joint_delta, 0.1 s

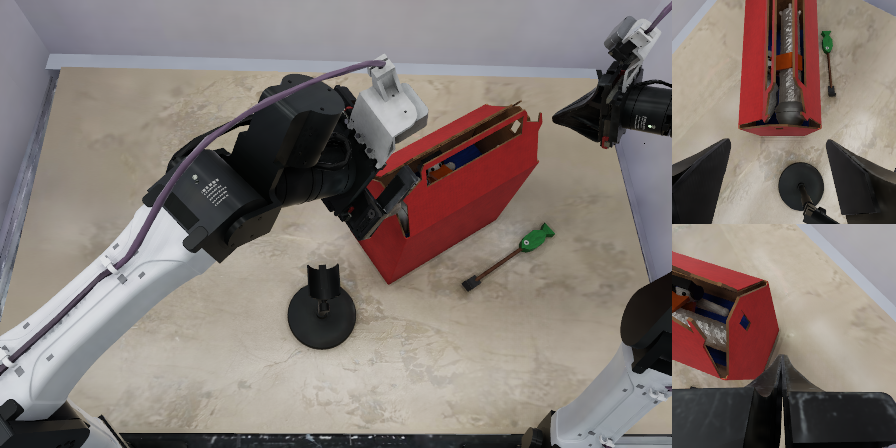R joints -22 115 116 -63 -61 -56, 473 -340 247, 53 73 -44, 80 -60 -2, 0. L joints -46 99 107 -40 10 7, 324 -52 315, 47 -72 -51, -84 -54 -2, 85. Camera 13 10 862, 41 -3 -91, 0 -100 3

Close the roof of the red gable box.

L491542546523498484501
